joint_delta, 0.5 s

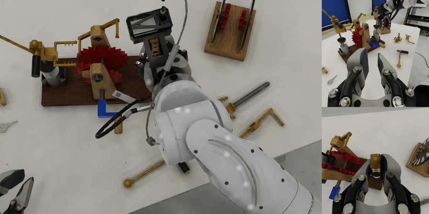R joints -66 -90 55 -92 -91 35 52, 562 -45 172, 87 0 -49, 0 -100 0, 16. L joints 55 -18 -9 -90 45 -20 53, 389 232 169, 58 -82 4, -82 -58 1, 19. Camera 204 50 925, 30 -9 -95, -29 -96 0

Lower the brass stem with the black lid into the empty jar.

R495500500505503500490484 L500500500500500500500501
